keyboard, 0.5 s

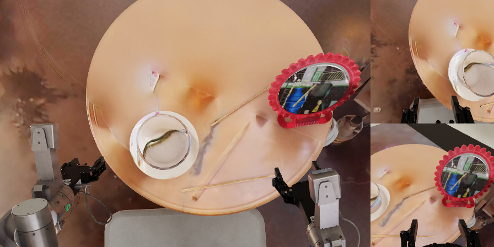R 227 975 121, -14 59 80, 98 0 18, 70. L -212 1037 146, 19 82 54, 97 -24 2, 53. Camera 1199, 0 98 22, 100 0 0

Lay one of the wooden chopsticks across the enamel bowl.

L> a41 r22 s23 z10
